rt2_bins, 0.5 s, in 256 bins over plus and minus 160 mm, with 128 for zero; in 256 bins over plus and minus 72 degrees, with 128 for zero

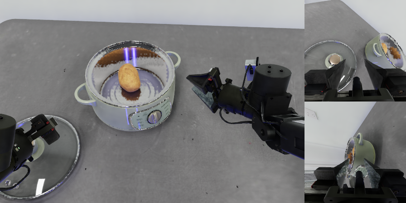R 463 -117 149, 61 74 -30, 3 -40 -92, 44. L 322 235 124, 76 2 -65, 38 -82 42, 62. Camera 75 -35 606, 58 3 -81, 5 -100 0

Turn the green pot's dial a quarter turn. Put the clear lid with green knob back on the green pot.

0 56 171 97 143 143 100 104 96 152 107 163 138 128 62
